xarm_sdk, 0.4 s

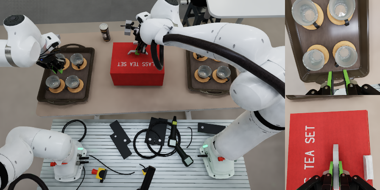R 474 2 168, 2 40 -92, 100 -6 -1, 13. L 373 416 171, 0 0 -100, -5 -100 0, 24. Camera -151 -9 959, 42 0 -91, -4 -100 -1
right.set_servo_cartesian([474.4, 2.1, 167.6, -179.5, -23.7, 86.3])
right.set_gripper_position(127)
left.set_servo_cartesian([372.7, 416.1, 170.8, 179.9, -0.2, -2.6])
left.set_gripper_position(231)

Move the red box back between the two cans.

right.set_servo_cartesian([538.7, 2.1, 172.5, -179.7, -24.3, 87.7])
right.set_gripper_position(0)
left.set_servo_cartesian([372.8, 416.1, 170.9, 180.0, -0.2, -2.6])
left.set_gripper_position(230)
